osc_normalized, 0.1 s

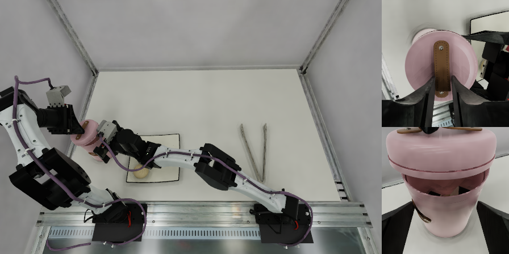R 250 386 115, 34 94 -7, 94 -34 0, 86. L 256 439 204, 46 -30 -83, -14 -95 27, 21. Camera -104 12 846, 50 3 -87, 1 -100 -3

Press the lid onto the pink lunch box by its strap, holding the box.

[0.000, 0.001, 0.003, 0.000, 0.000, 0.000, -0.99, -0.005, -0.005, -0.019, 0.070, -0.026, 0.005, 1.00]
